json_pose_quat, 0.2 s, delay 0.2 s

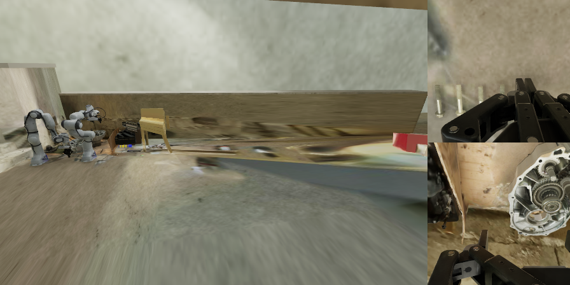R 352 -363 418, 51 -1 -86, 1 100 -1, 88. L 77 -3 18, -10 0 -100, 0 100 0, 5. Camera -2819 -1555 1229, 92 -17 -36, -19 -98 0
{"right": {"position": [0.352, -0.363, 0.418], "rotation": [0.264, 0.003, 0.965, -0.004], "gripper": 0.088}, "left": {"position": [0.077, -0.003, 0.018], "rotation": [0.049, 0.000, -0.999, 0.002], "gripper": 0.005}}

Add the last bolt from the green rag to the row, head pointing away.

{"left": {"rotation": [0.049, 0.000, -0.999, 0.003], "gripper": 0.002}}
